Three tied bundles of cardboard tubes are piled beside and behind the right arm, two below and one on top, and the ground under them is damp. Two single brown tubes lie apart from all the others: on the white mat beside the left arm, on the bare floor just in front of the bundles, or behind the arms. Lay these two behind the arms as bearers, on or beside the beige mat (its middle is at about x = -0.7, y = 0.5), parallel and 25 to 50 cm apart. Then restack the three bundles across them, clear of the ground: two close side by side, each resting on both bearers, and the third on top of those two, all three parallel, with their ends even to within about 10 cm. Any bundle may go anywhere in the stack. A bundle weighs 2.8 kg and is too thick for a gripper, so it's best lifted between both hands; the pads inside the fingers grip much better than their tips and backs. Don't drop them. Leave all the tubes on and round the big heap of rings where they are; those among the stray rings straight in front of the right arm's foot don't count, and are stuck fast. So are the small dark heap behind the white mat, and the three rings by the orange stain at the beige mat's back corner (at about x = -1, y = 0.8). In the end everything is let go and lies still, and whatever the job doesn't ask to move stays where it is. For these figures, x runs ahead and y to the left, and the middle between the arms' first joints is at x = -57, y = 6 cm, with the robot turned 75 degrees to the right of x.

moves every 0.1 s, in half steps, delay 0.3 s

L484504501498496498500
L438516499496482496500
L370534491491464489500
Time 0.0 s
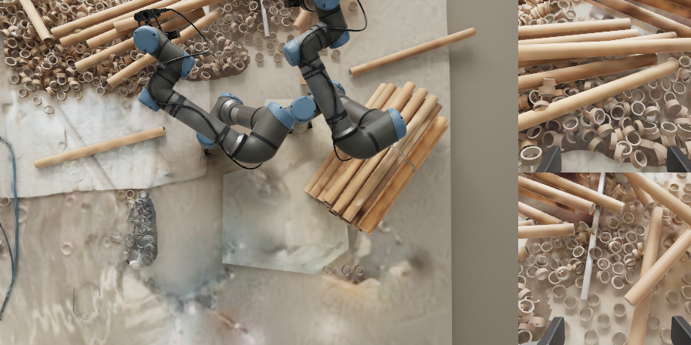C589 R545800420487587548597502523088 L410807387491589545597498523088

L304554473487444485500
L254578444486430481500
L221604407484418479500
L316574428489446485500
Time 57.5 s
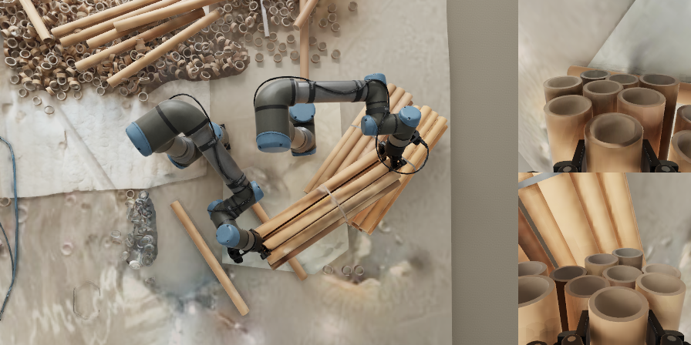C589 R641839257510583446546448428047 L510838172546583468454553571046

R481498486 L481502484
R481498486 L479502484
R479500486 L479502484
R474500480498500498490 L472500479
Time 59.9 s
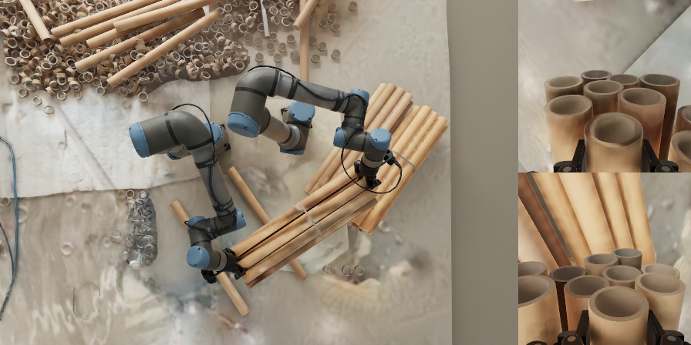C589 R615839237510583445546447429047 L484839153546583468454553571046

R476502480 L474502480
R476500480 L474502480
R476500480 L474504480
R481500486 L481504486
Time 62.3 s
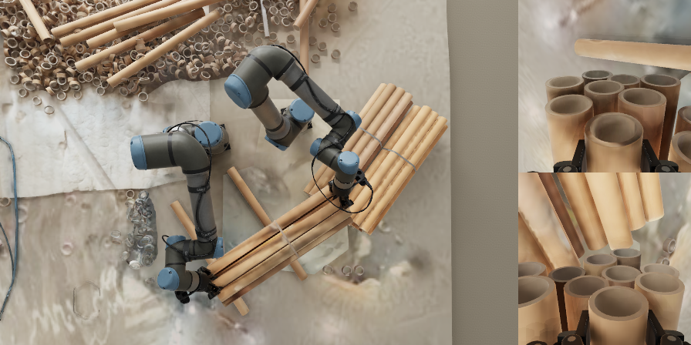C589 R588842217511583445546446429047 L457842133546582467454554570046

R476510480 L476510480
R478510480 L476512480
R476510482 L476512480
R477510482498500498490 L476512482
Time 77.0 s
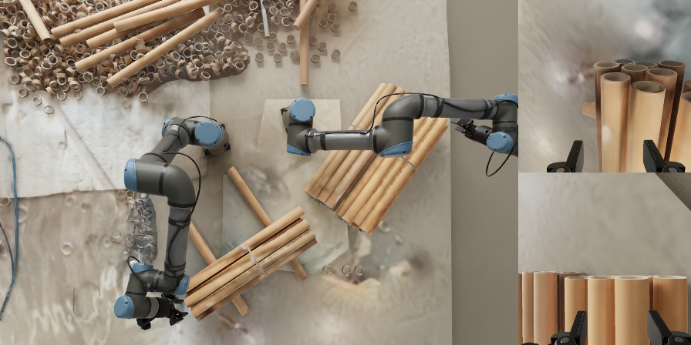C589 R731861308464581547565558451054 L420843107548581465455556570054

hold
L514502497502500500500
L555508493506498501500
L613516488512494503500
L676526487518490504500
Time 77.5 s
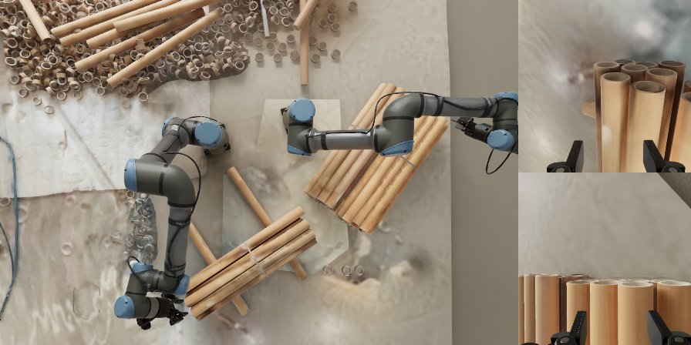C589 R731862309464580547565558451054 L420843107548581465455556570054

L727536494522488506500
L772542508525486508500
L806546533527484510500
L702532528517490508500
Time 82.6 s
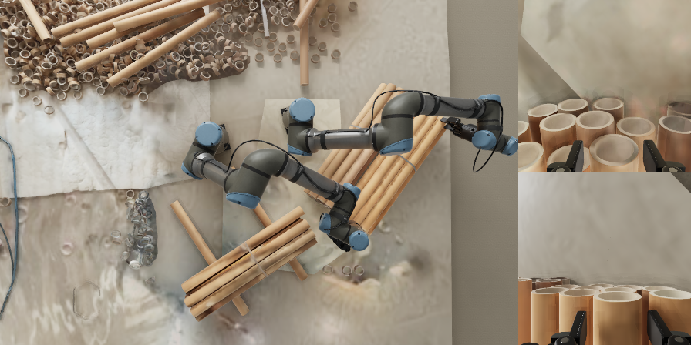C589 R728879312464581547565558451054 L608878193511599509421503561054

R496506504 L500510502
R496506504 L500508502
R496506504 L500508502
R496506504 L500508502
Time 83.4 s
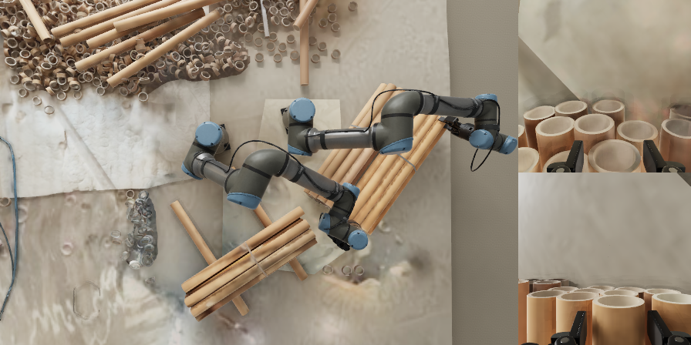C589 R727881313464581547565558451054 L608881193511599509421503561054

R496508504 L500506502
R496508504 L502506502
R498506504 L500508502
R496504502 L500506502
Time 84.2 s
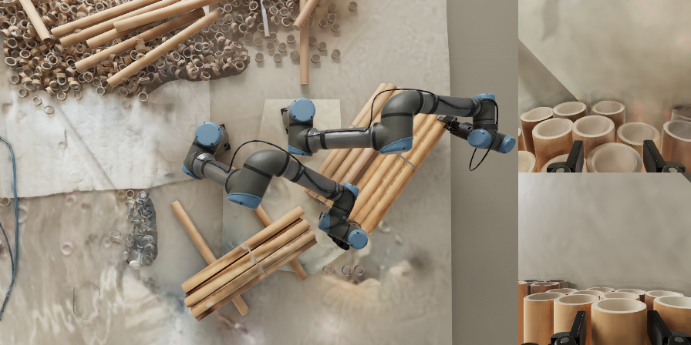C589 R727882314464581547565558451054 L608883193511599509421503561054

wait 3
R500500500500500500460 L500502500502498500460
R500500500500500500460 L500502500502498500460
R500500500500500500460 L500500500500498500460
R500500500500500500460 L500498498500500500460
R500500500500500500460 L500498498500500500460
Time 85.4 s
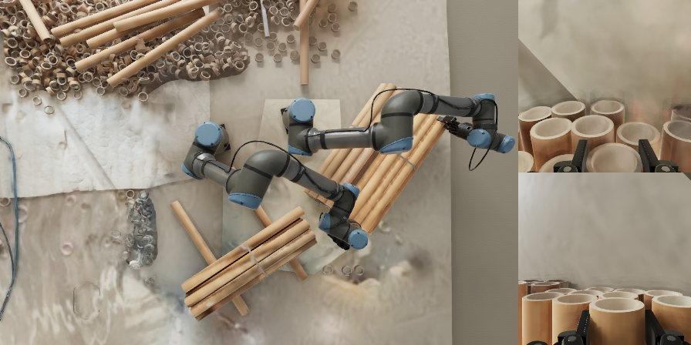C589 R726882314464581547565558451047 L608883193511599510420503560046

hold
R500498500 L500496498
R502496498 L500494498
R502492498 L500488498
R502486498 L502484496
R504482496 L505474494
R508474495 L509466493
R511458493 L511450491
R513446491 L513438489
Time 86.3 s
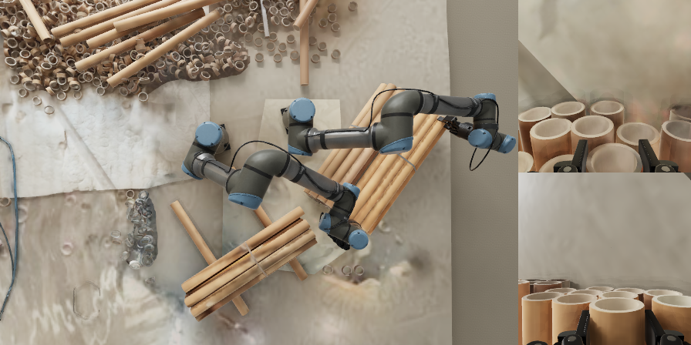C589 R726881314463580547565558451047 L608882193510599510420502560046

R509462493 L509452491
R504484496 L505472494
L500490498
L500490498
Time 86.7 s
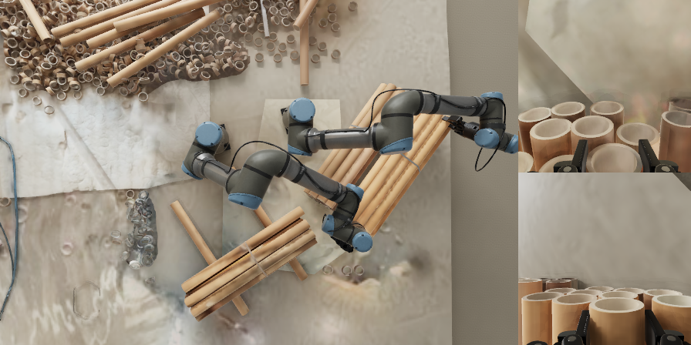C589 R728873313464581547565558451047 L610875192510599510420502560046

L500490498
L500488498
L500488498
L500490498
L500492498
L500492498
L500494498
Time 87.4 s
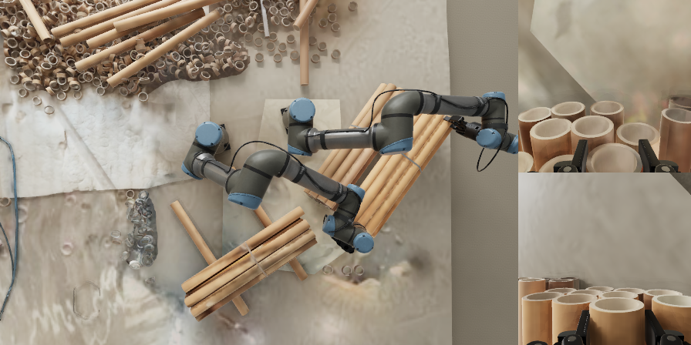C589 R728872312464581547565558451047 L610874192510599510420502560046

L500496498
L500496498
L500496498
R495486490500502500490 L484482497500502498490
R488470477500504500490 L468466495500504498490
R474438456500510500490 L436436492500510500490
R467416441500512500490 L416418493498514500490
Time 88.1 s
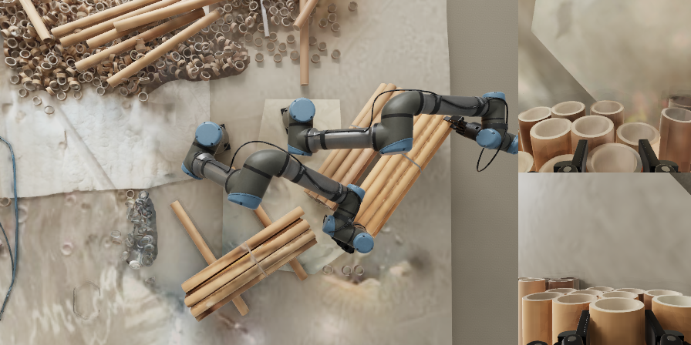C589 R728872312464581547565558451047 L610873192511599510420503560046

R464406429500516500490 L400408499498518500490
R466408425500518500490 L399410505500518500490
R467408423500520498490 L399412511500520500490
R465408423500520498490 L396414513500520500490
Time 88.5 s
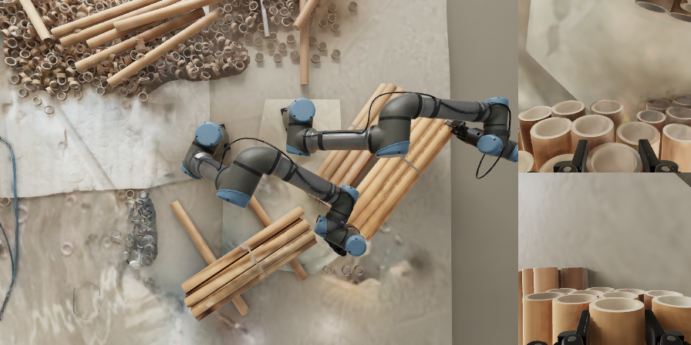C589 R724862304466580549562558447047 L598862191511599509424503565046

R463408422500520498490 L396418519500520500490
R461410422500520500490 L398416519500520500490
R457414420498520500490 L396420523500520500490
R453418420498520500490 L393424525500520500490
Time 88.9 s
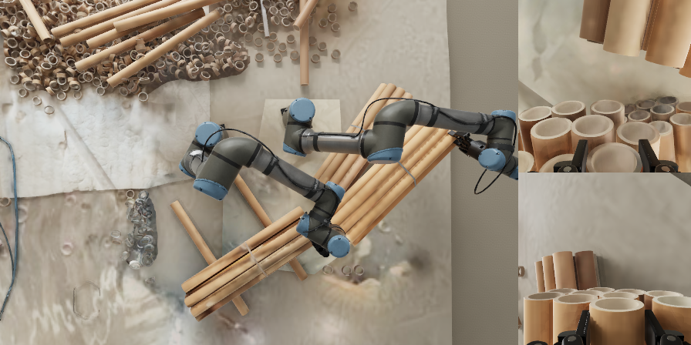C589 R717847290472580553555559440046 L579846193512599507433503574046

R459446444498514498490 L420452515500514500490
R467470467500508498490 L447476505500508500490
R473488486 L468496497
R471488485 L468494497
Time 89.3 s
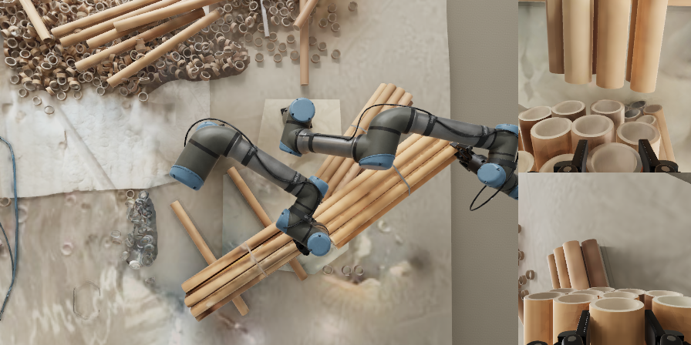C589 R710833276479580556547559434046 L560832197513599506442503582046

R471490485500502500490 L468494497
R471490485 L468494497500502500490
R473490484 L468494497
R473490486498502500490 L468494497
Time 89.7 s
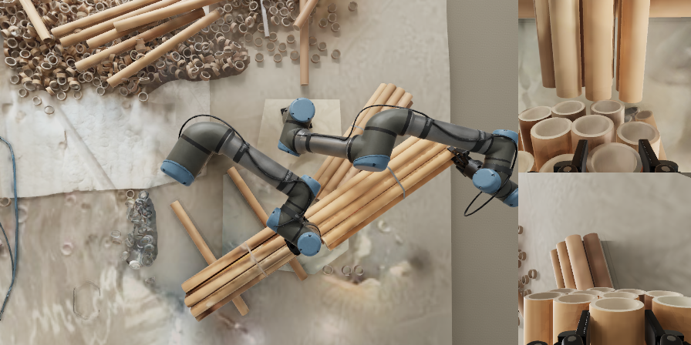C589 R705830272481580557545559433046 L553830197513599505444503583046

R481492488 L478496498
R479494492 L478498496
R474494494 L476500494
R465492491 L466500493
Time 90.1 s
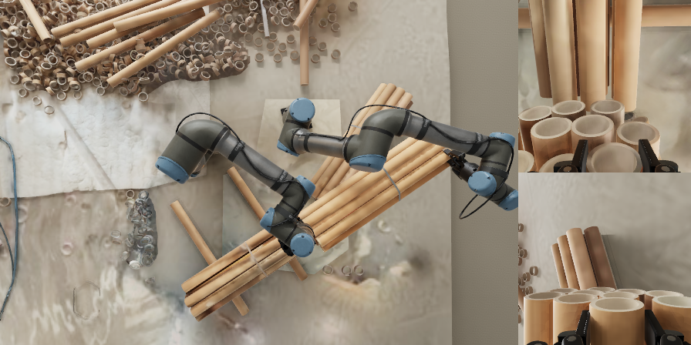C589 R700829269481580557544559432046 L547829196514599505445503584046

R467492491 L466498493
R467494491 L466498493
R467494491 L468498493
R467494491 L468500493
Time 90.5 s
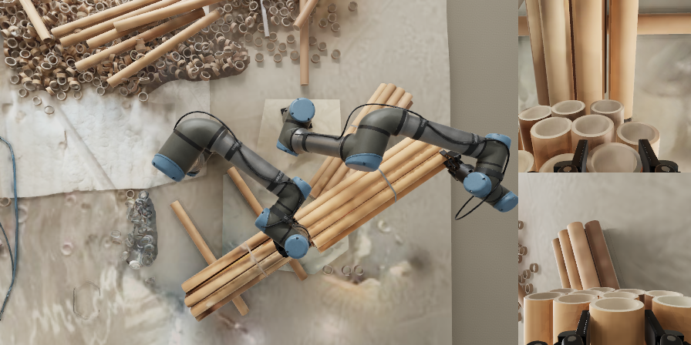C589 R695829268481580557544558432046 L543828195514599505445503583046

R467492491 L468498493
R476494494 L478500494
R476494494 L478500494
R472496494 L474500496
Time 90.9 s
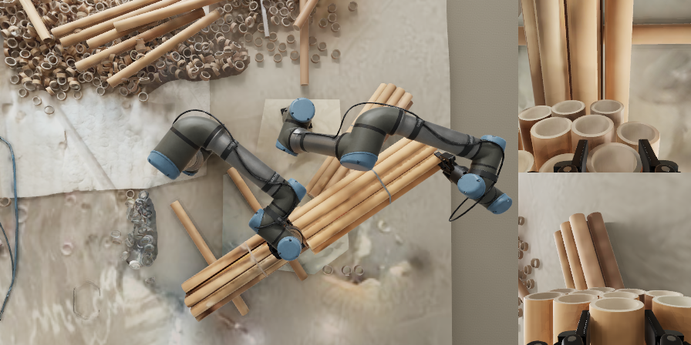C589 R690828266481580557544558432046 L537828194514599505445503583046

R464496493 L466500493
R466496493 L468500495
R466496493 L468500493
R466496493 L468500495
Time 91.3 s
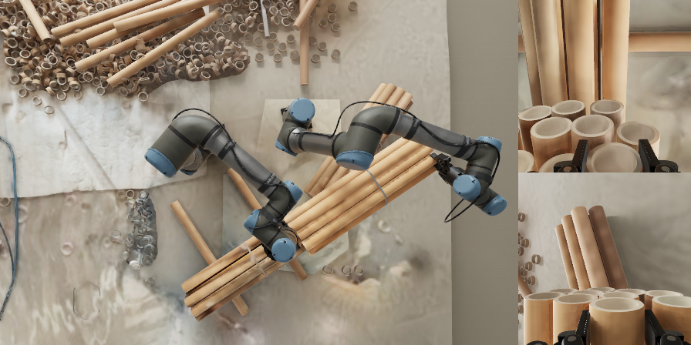C589 R685828265481580557544558432046 L532828193514599505445503583046

R466496493 L468500493
R466496493 L468500493
R474496494 L476500496
R474496494 L476500496
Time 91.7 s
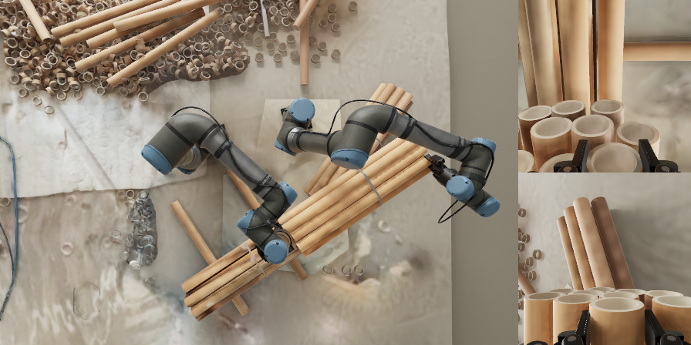C589 R679828264481580557544558432046 L526828191513599505445503583046

R474498494 L476502496
R466498493 L468502495
R466498495 L468502495
R466496495 L468500495
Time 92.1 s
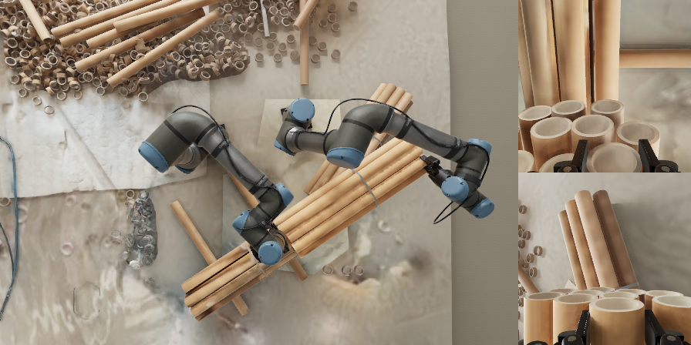C589 R674828263481580557544558432046 L521828190513599505445503583046

R466496493 L468500495
R466496493 L468500495
R464498493 L466502495
R474498496 L476502496
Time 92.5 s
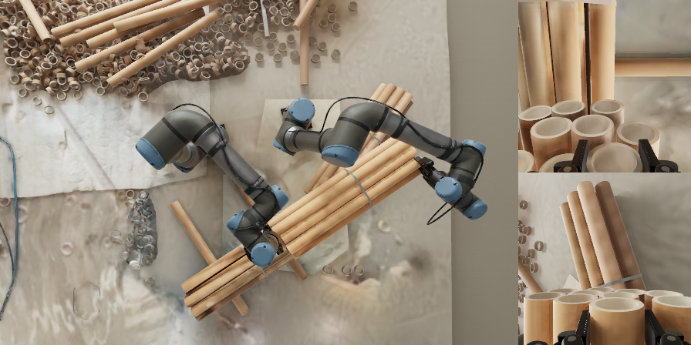C589 R668828262481580557544558432046 L516828189514599505445503583046

R476498496 L476502498
R474498496 L476500496
R466498495 L468500495
R466498495 L468500495
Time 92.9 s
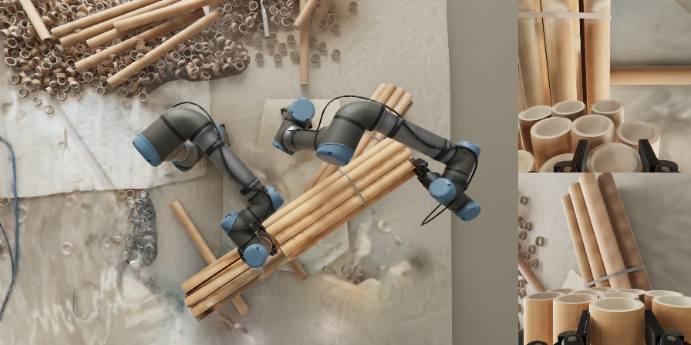C589 R663828261482580557544558432046 L510828188514599505445503583046

R466498495 L468502497
R466498493 L468502495
R466498493 L468502495
R464498493 L466500495
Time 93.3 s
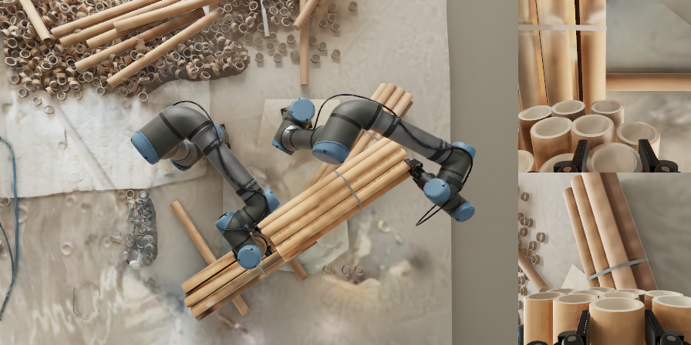C589 R658828260481580557544558432046 L505828188514599505445503583046

R474498496 L476500498
R474498496 L476502498
R474498498 L476504498
R466500495 L468504497
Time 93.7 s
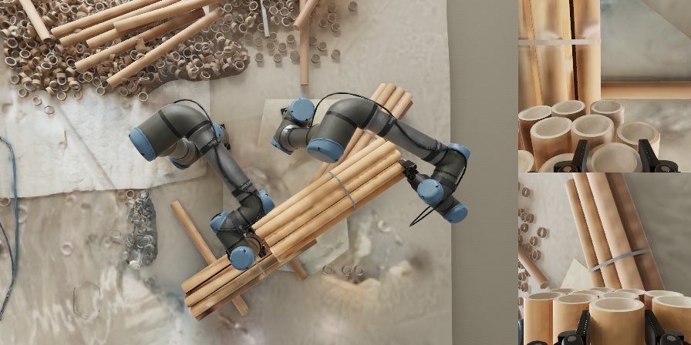C589 R652828259482580557544558432046 L499828187514599505445503583046

R466500495 L468502495
R464500495 L468502495
R466500495 L468502495
R466500495 L468504497
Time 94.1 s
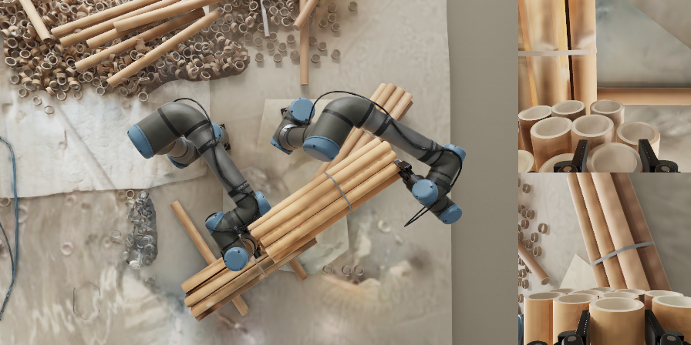C589 R647828259482580557544558432046 L494828186514599505445503583046

R466500495 L468504497
R474500496 L476504498
R474502496 L478504498
R472504496 L474506498
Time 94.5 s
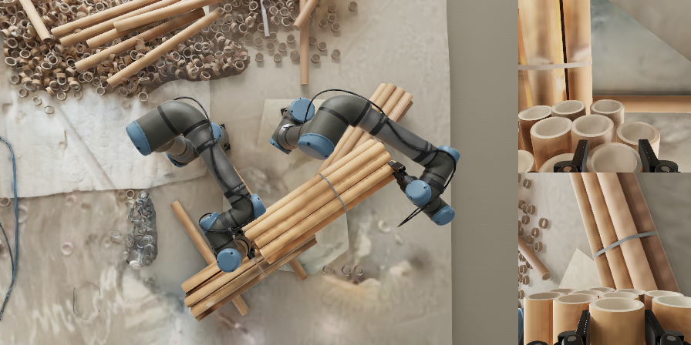C589 R641829258482580557544558432046 L488829185514599505445503583046

R466504495 L468506495
R466504495 L468506495
R466504495 L470506495
R466504495 L468508497
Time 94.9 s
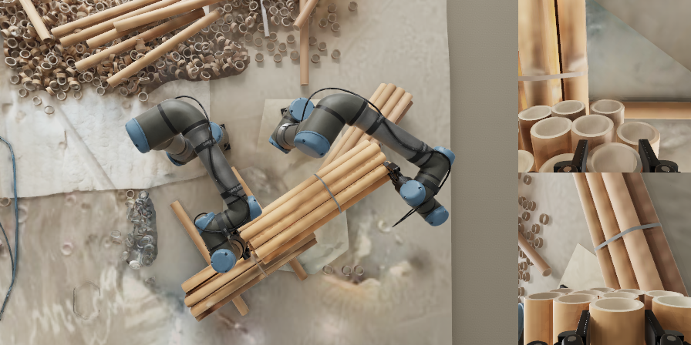C589 R636830257482580557544558432046 L483829185513599505445503583046

R466504495 L468508497
R466504495 L468508497
R476502496 L478504496
R476502496 L478504496
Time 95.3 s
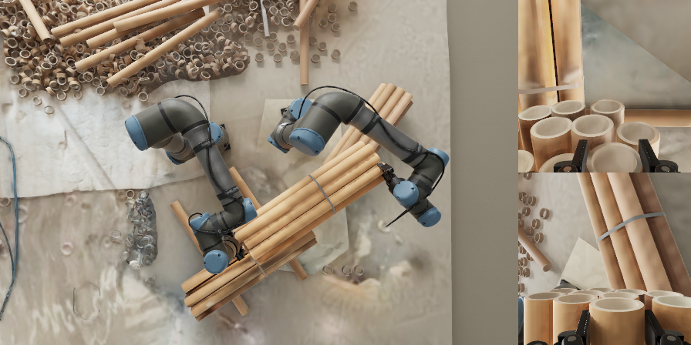C589 R630831256482580557544558432046 L477830184513599505445503583046

R472504496 L476506496
R466506495 L468508495
R466506495 L470508495
R466504495 L470508495
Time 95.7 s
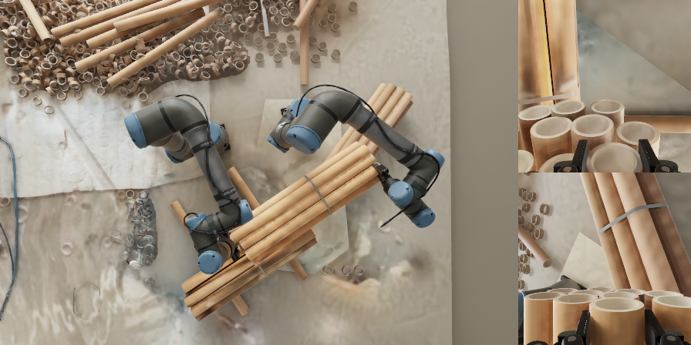C589 R626831256482580557544558432046 L473831183514599505445503583046

R466504495 L470510495
R466506495 L468510495
R466506495 L470510495
R474504496 L478508496
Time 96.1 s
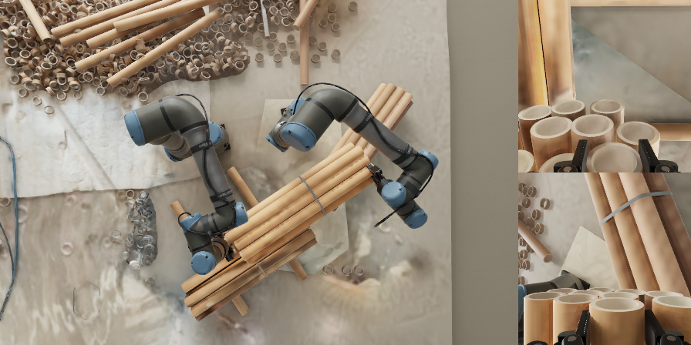C589 R620833255482580557544558432046 L467832183514599505445503583046

R474502496 L478508496
R472504496 L476508494
R466506495 L470510493
R466506495 L470510493
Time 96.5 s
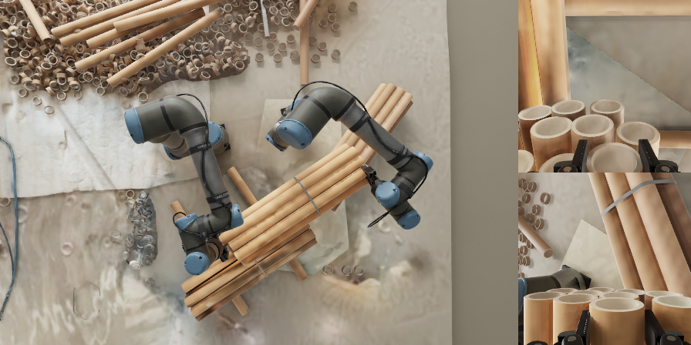C589 R615834254482580557544558432046 L462833182514599505445503583046

R466506495 L468510495
R466506495 L468510495
R466506495 L470510493
R466506495 L470508493
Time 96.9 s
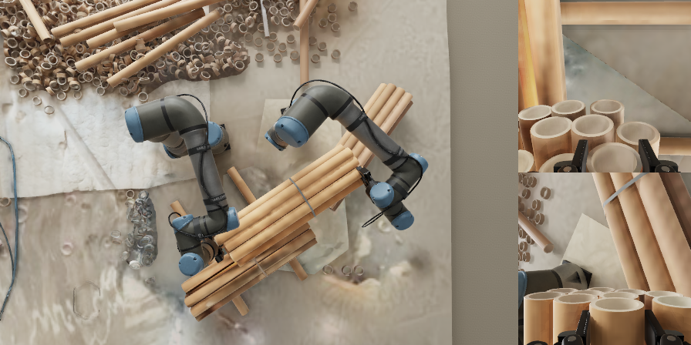C589 R610835253482580557544558432046 L456835181514599505445503583046

R474504496 L478506494
R474504494 L478506494
R472504494 L476506494
R466506493 L470508493
